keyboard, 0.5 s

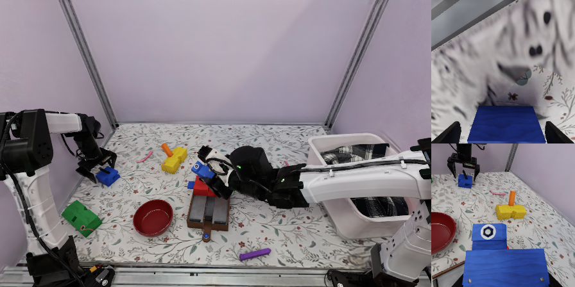R -18 453 409, -65 41 64, 57 -29 77, 60. L -459 619 554, 1 100 1, 46 -1 89, 86. Camera 649, 0 64 77, 100 1 0

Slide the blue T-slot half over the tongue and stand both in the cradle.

R> x40 L> f1
